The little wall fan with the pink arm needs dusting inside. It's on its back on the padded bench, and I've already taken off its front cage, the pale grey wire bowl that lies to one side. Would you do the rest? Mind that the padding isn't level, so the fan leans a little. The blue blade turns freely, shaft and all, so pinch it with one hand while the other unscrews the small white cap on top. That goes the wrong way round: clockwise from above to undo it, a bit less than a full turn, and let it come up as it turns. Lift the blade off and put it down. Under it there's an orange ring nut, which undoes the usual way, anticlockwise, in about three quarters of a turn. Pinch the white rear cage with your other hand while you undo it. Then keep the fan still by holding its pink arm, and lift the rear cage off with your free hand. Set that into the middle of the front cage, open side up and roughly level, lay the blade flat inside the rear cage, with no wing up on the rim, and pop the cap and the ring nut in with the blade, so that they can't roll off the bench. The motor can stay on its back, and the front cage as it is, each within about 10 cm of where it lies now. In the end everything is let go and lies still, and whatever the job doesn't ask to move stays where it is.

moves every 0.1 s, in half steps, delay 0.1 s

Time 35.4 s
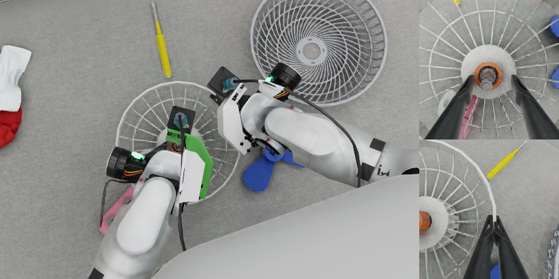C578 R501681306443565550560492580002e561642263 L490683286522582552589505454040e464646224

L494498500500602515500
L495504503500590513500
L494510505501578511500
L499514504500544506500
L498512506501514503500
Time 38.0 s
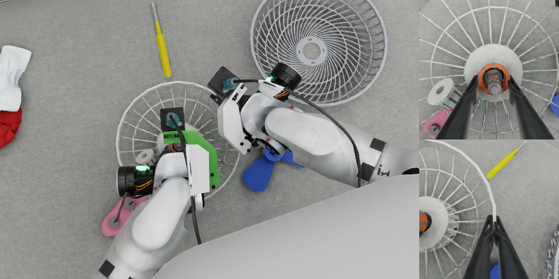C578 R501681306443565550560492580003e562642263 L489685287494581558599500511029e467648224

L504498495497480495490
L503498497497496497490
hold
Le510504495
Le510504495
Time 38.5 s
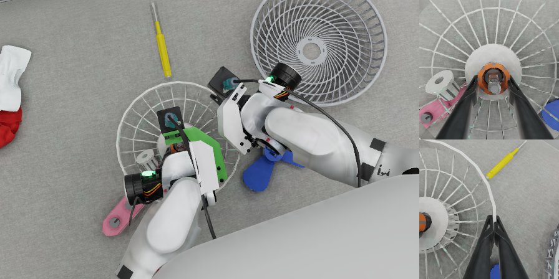C578 R501681306443565550560492580002e562642263 L489684287488581557597499523029e473650223

L503500497
hold
hold
hold
hold
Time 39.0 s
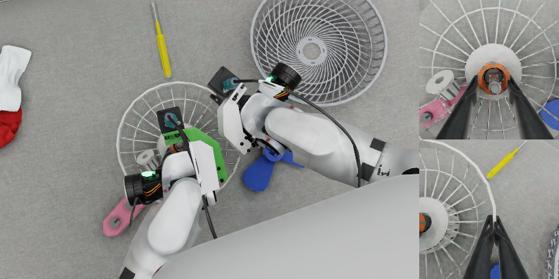C578 R501681306443565550560492580002e562642263 L489684287488582557597498523029e473650223

L500498500
L499496502
L497480501
L497464501e510504495
L496448501e513504493
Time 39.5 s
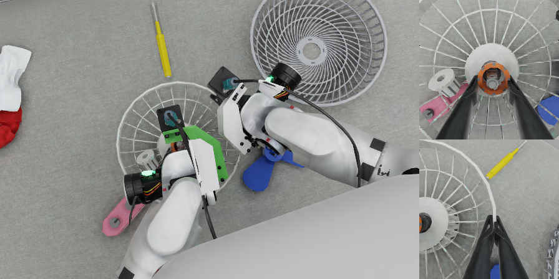C578 R501681306443565550560492580002e562642263 L489681287489582556597498522029e473650223

L500442494
L495430488508510500490
L491420481516520503490
L485442447530548505490e458514426
L480466416542572507490e431508372
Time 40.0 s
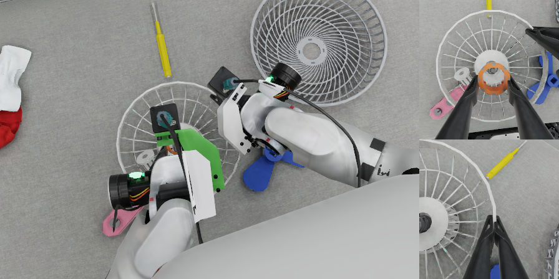C578 R501681306443565550560492580002e562642263 L489664282497577564600497508029e469650218

L471524392528562505490
L466564387515550507490
L472598414488516511490
L479616447467488517490
L492624487472482514490
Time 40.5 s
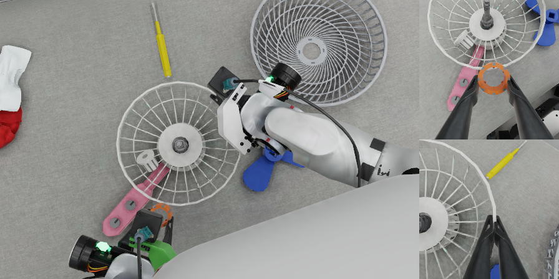C578 R501681306443565550560492580002e562642263 L483677260520570569595503469029e456647191

L498626512481484509490
L501588517492490504490
L500550513
L498522506
L499504504
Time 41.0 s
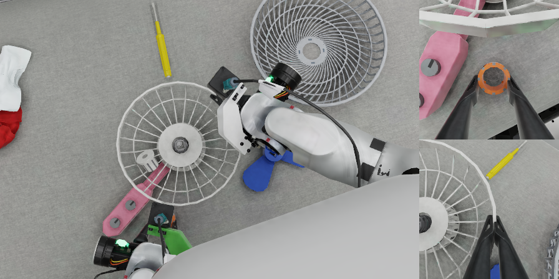C578 R501681306443565550560492580002e562642263 L482700260510578562597505478029e464652195

hold
hold
L497502501
L497506501
L499506502
L499506502
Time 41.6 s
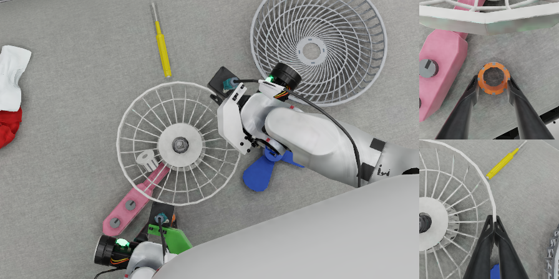C578 R501681306443565550560492580002e562642263 L482700261510578562597506478029e465652196

L499506502
L500506500
L500506500
L498506499
L500506500
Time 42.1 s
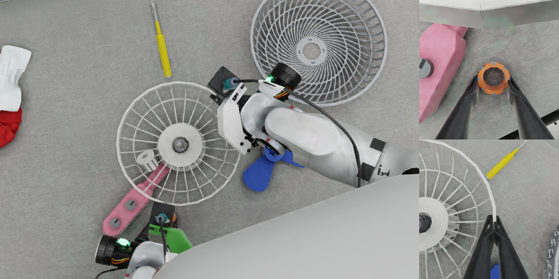C578 R501681306443565550560492580002e562642263 L482702261510578562597506478029e465652196

L500506500
L499506502
L499506502
L500506500
L500500500
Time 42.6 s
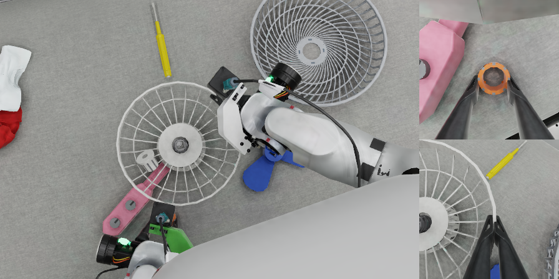C578 R501681306443565550560492580002e562642263 L482703261510577563597506478029e465652197

hold
hold
hold
hold
L500500500502500501514
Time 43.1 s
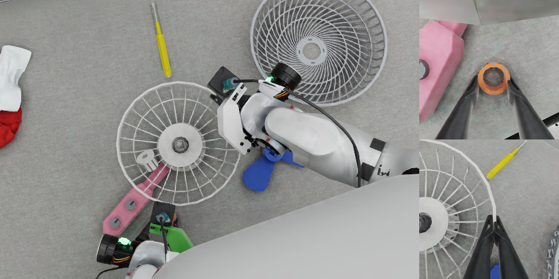C578 R501681306443565550560492580002e562642263 L482703261510578562597506478029e466652197

L500500500502500501507
L499492496
L498484493
L494462486500504500500
L490444478497510501500
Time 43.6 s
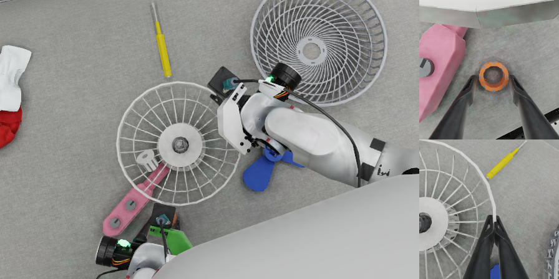C578 R501681306443565550560492580002e562642263 L482700260510578562597506477036e463651196

L461442477490530505506
L433448481487548508506
L411474495488550511500
L405500504486550510500
L426506508491534508500
